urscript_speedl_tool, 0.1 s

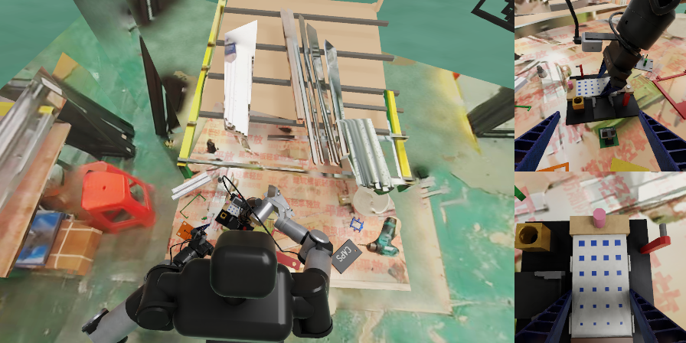R -62 1353 391, -44 86 26, 51 0 86, 74. L -170 1223 256, 58 39 72, 78 -2 -62, 103. Camera 1379, 1 91 42, 100 -1 0

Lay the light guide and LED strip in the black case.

speedl(in_tool([0.003, -0.004, 0.002, 0.00, 0.00, 0.00]), a=5) # right
rq_move(42) # right
speedl(in_tool([0.000, 0.000, 0.000, 0.00, 0.00, 0.00]), a=5) # left
rq_move(0) # left
